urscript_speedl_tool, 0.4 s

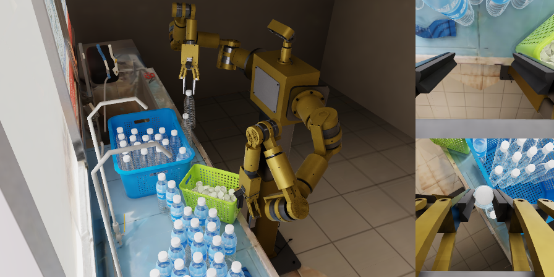R -93 719 1467, -6 95 -31, -99 0 17, 29. L 143 949 853, -2 100 -2, -36 1 93, 89. Camera 1110, 0 56 83, 100 0 0

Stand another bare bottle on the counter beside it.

speedl(in_tool([-0.089, 0.003, 0.273, 0.00, 0.01, 0.00]), a=5) # right
rq_move(217) # right
speedl(in_tool([0.000, 0.000, 0.000, 0.00, 0.00, 0.00]), a=5) # left
rq_move(7) # left
